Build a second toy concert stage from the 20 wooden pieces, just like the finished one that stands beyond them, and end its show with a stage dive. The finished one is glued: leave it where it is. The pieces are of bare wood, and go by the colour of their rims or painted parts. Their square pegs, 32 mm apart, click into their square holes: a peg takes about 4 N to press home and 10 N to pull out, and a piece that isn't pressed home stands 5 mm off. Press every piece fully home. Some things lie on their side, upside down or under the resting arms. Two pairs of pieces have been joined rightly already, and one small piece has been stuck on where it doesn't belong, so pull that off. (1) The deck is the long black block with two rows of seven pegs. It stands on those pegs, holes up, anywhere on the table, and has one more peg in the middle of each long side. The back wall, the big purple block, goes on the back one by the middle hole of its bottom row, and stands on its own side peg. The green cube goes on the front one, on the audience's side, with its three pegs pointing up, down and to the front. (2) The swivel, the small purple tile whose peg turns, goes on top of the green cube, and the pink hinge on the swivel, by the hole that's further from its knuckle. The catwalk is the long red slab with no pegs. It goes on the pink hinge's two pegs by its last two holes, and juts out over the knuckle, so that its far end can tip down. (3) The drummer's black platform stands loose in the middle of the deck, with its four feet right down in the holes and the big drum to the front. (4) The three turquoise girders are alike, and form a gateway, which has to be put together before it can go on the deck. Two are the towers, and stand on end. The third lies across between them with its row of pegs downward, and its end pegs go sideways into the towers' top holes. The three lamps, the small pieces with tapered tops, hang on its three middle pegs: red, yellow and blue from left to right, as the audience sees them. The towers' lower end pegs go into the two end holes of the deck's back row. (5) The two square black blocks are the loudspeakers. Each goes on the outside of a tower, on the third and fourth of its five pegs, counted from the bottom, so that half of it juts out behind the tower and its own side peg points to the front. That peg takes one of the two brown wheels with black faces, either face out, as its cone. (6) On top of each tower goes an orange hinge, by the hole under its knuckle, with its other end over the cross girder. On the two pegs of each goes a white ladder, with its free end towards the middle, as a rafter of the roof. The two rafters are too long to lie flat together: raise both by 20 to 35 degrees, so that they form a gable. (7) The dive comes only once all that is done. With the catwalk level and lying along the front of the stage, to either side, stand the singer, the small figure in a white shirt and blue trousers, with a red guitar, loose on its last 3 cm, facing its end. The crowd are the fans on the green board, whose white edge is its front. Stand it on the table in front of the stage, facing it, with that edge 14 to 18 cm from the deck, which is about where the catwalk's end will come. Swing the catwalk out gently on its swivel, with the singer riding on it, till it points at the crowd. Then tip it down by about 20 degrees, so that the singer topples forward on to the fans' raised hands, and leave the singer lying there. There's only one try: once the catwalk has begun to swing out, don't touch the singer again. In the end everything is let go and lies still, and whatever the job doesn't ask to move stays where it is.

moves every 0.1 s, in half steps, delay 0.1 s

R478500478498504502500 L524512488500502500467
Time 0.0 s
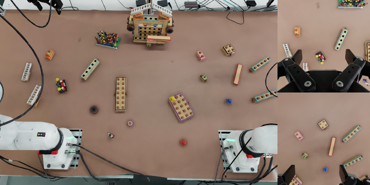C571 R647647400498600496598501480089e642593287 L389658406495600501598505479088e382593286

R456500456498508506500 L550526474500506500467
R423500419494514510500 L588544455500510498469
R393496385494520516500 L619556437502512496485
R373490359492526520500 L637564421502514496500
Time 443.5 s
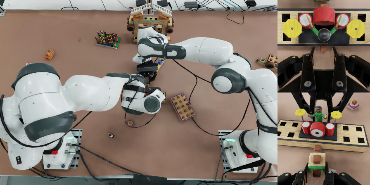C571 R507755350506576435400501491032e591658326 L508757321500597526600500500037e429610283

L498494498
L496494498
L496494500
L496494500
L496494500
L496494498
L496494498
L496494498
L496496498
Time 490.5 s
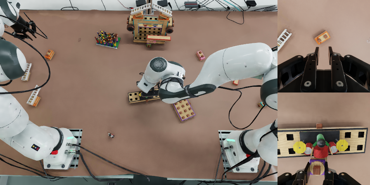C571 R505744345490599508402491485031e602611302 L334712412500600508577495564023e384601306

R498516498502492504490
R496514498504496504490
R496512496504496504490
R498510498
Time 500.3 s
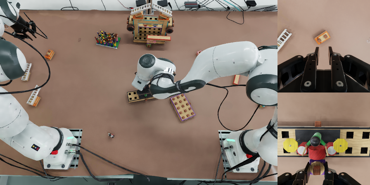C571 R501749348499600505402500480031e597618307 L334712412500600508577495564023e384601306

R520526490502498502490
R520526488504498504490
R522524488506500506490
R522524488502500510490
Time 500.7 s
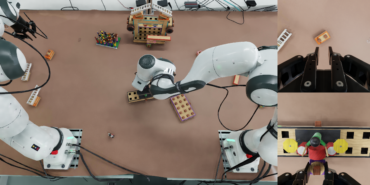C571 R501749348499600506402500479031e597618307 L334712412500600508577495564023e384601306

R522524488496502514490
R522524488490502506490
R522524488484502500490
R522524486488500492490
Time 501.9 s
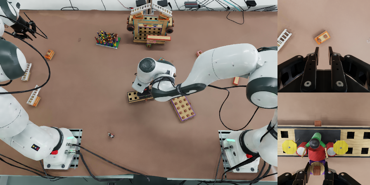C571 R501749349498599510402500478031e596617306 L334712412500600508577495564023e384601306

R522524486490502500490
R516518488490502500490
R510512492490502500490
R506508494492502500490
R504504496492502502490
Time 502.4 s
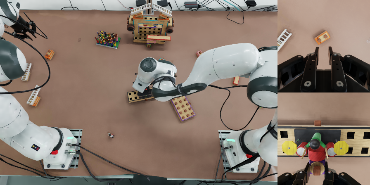C571 R501749349497599510402500478031e597617306 L334712412500600508577495564023e384601306

R504504496492502502490
R504504496492502502490
R504504496492502502490
R504504496492502502490
R504504496492502502490
R504504496492502502490
R504504496492502502490
R504504496492502502490
R504504496492502502490
R504504496492502502490
R504504496492502502490
R504504494492502502490
R504504494492502502490
R502502496492502502519
R500500500492502502519
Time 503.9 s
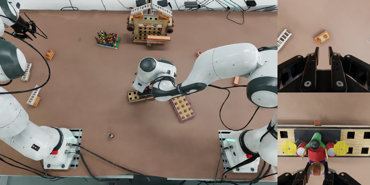C571 R501749349497599510402500479031e597618306 L334712412500600508577495564023e384601306

R500500498492502502519
R500498498492502502513
R500490496494500502500
R502482494494500504500
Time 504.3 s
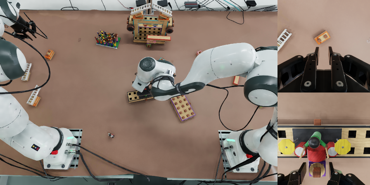C571 R501752350498600509402500480050e596619307 L334712412500600508577495564023e384601306

R502476494
R504474492
R504474492
R504476492
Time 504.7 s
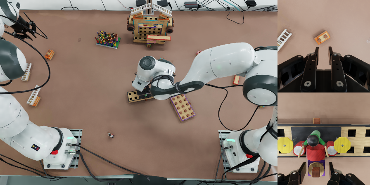C571 R500752350497600507402499480050e596620308 L334712412500600508577495564023e384601306

R506480492
R510486492
R512494490
R514500492
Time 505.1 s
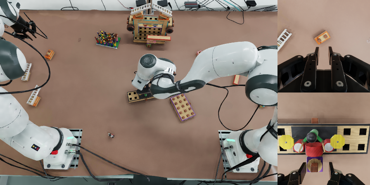C571 R500749350496600506402497480050e597618307 L334712412500600508577495564023e384601306

R510502494
R504502498
hold
hold
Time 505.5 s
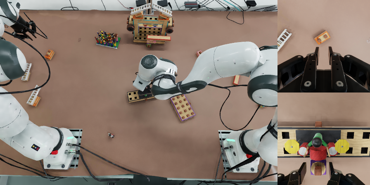C571 R501749349497600506402498479050e598617307 L334712412500600508577495564023e384601306

R496500502
R496500502
R496500502
R496500502
R496500502
R496500502
R496500502
R500472500500500500538
R502446498500502500538
R538430518500512500538
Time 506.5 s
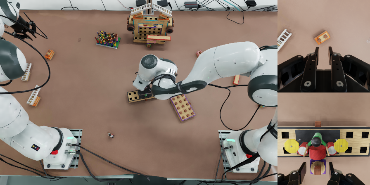C571 R501748349496600506402497480057e598616306 L334712412500600508577495564023e384601306

R576424537498520498524
R620446559498532496511
R649470571496540496500
R661490573496548498500
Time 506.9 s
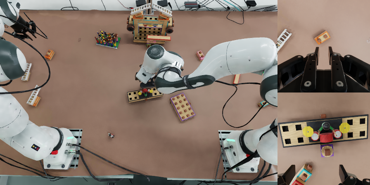C571 R509738356495600506400496492088e605611304 L334712412500600508577495564023e384601306

R661500573496554498500
R655502573496560500500
R647500573496562500500
R643498573498564500500
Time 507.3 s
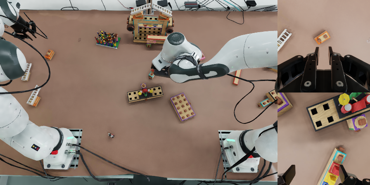C571 R533738369497600503402497519088e614606304 L334712412500600508577495564023e384601306

R641496575498566500500
R641496575498566500500
R641496575498566498500
R639496575498566498500
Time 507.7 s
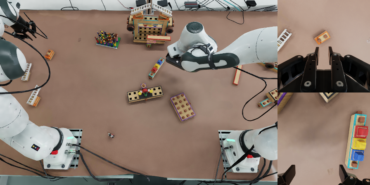C571 R555738382498600502414497551088e620604304 L334712412500600508577495564023e384601306

R639498575498564498500
R637498573496562498500
R637496575496560498500
R633496575496554498500
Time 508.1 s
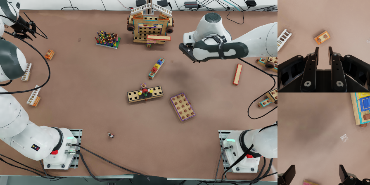C571 R580738395498600501438498578088e626603306 L334712412500600508577495564023e384601306

R627498579496550496500
R603516569494542496500
R580536559494534498500
R542560542496522498500
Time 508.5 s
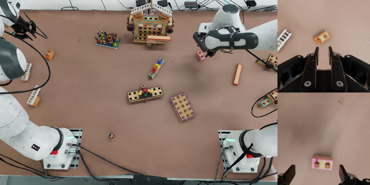C571 R598737404499600501455498590088e630604308 L334712412500600508577495564023e384601306

R516578530496512498500
R498568522496506498500
R492548520
R494528522
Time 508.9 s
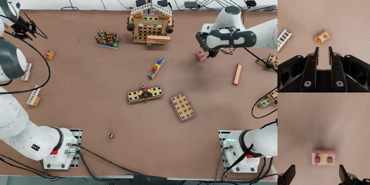C571 R602745406499600499461501592088e630607313 L334712412500600508577495564023e384601306

R494516522
R494512520
R496512518
R496514514
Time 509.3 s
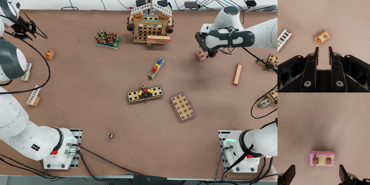C571 R602745407498600499462500592088e630608314 L334712412500600508577495564023e384601306

R498514510
R500510506
R502504502
hold
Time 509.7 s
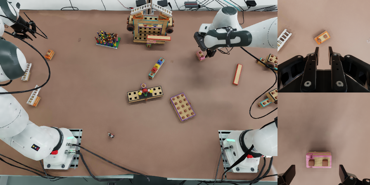C571 R601747409499600499462501593088e629610316 L334712412500600508577495564023e384601306

R504494498
R504494496
R504494496
R504496496
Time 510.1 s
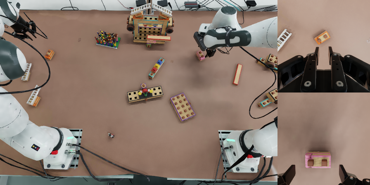C571 R601747409499600499462501593088e629610316 L334712412500600508577495564023e384601306

R504496496
R504496496
R504496496
R504496496
R504510496
R504526496
R504544496502502500500
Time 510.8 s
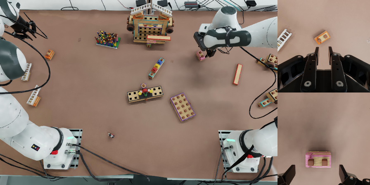C571 R601747409500600498462501593088e629610317 L334712412500600508577495564023e384601306

R502562496
R500570500
R498572502
R498562506
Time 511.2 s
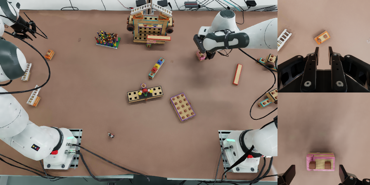C571 R602753408500600498463502593088e629612318 L334712412500600508577495564023e384601306

R496550506
R496534508
R496522510
R496516510
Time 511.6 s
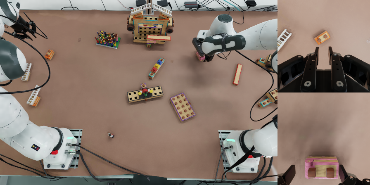C571 R603758407500600498463502593088e628615321 L334712412500600508577495564023e384601306

R496514512
R496514508
R496512506
R498508504
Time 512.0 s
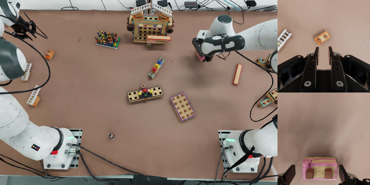C571 R602760408499600499463500593088e628615321 L334712412500600508577495564023e384601306

R498502504
R500498504
R500496504
hold
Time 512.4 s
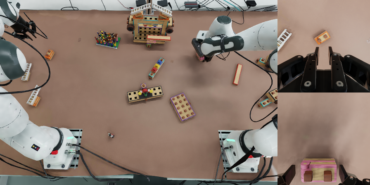C571 R602760408499600500463500593088e628616322 L334712412500600508577495564023e384601306

hold
hold
hold
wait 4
R500500498500500498460
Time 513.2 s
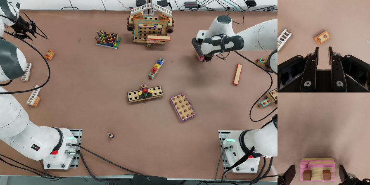C571 R602760409499600500463500593088e628616322 L334712412500600508577495564023e384601306

R500500498500500498460
R500500498500500498460
R500500498500500500460
R500500498500500500460
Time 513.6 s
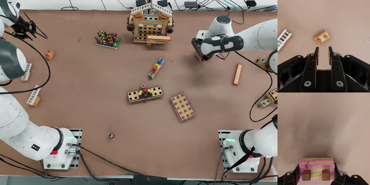C571 R602760409500600500463500593064e628616322 L334712412500600508577495564023e384601306

R500500498500500500460
R500500498500500500460
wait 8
R500472498
R498444496
R484402488500494500490
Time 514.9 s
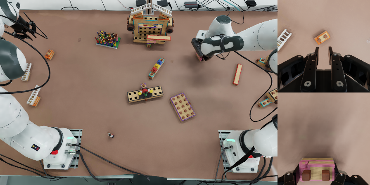C571 R602759408500600500463501593064e627614320 L334712412500600508577495564023e384601306

R470362480502488502490
R432358455502470504490
R403372429502456504490
R379414405502444506490
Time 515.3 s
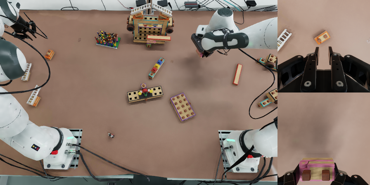C571 R596745407500600500457500590064e627610315 L334712412500600508577495564023e384601306

R371452393504440504490
R371478391504436504490
R373486397506434504490
R375486405508430506490
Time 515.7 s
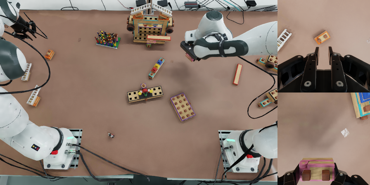C571 R575738393499600500433499574064e624604306 L334712412500600508577495564023e384601306

R375484409510430506490
R375480413510430506490
R375478413510430504490
R373476413510430504490
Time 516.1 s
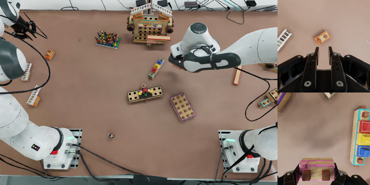C571 R554739378496600502412496547064e620603303 L334712412500600508577495564023e384601306

R371478415510430504490
R369480417510432506490
R367484419510436506490
R365488425510442506490
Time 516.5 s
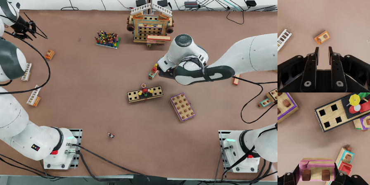C571 R534737363495600504401494515064e615603300 L334712412500600508577495564023e384601306

R363492431508446504490
R370496443506454504490
R380500453504460504490
R412516473500472504490e468536534
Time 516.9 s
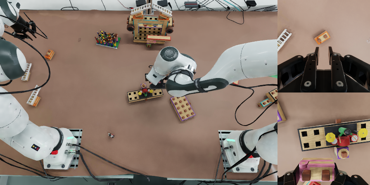C571 R516736350493599508401493490064e610604298 L334712412500600508577495564023e384601306

R438530488500480502490e474536538
R464526502498488502490
R476516510498494502490
R480502512
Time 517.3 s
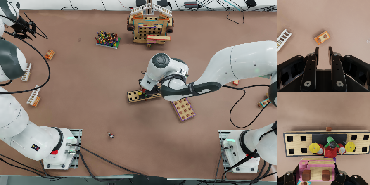C571 R509740346493599508402494480064e606608301 L334712412500600508577495564023e384601306

R482494510
R484496506
R484494506
R486496506
